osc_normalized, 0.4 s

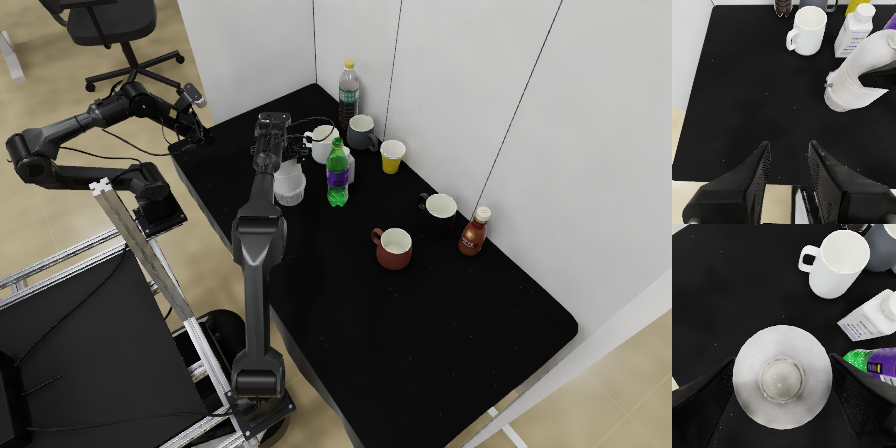R 326 182 172, 28 43 -86, 83 -56 -1, 84. L 176 318 221, 57 3 -82, 6 -100 0, 36. Camera -10 -604 1016, 32 50 -81, 84 -55 -1

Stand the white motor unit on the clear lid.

[0.004, -0.001, -0.009, -0.006, 0.003, 0.003, 0.15, 0.000, 0.000, 0.000, 0.000, 0.000, 0.000, 0.28]
